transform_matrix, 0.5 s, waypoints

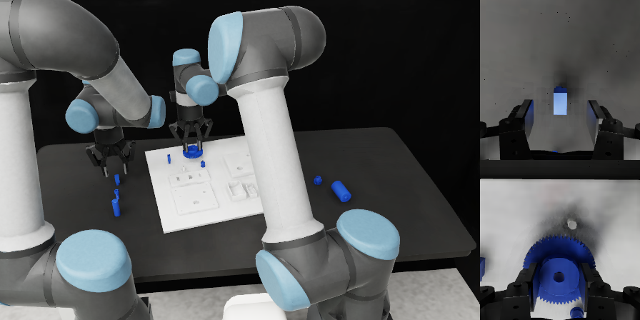R 609 64 52, -1 0 -100, 17 -99 0, 31. L 508 289 53, -1 0 -100, 16 -99 -1, 44. Camera -576 66 824, 81 -10 -58, -13 -99 0
right matrix: 0.985 0.172 -0.007 0.609 0.172 -0.985 0.001 0.064 -0.007 -0.002 -1.000 0.052; gripper: 0.031
left matrix: 0.986 0.165 -0.011 0.508 0.165 -0.986 0.005 0.289 -0.010 -0.006 -1.000 0.053; gripper: 0.044

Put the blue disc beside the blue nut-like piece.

right matrix: 0.985 0.172 -0.002 0.596 0.172 -0.985 0.003 0.016 -0.001 -0.003 -1.000 0.092; gripper: 0.000
left matrix: 0.986 0.165 -0.006 0.460 0.165 -0.986 0.005 0.290 -0.005 -0.006 -1.000 0.160; gripper: 0.085
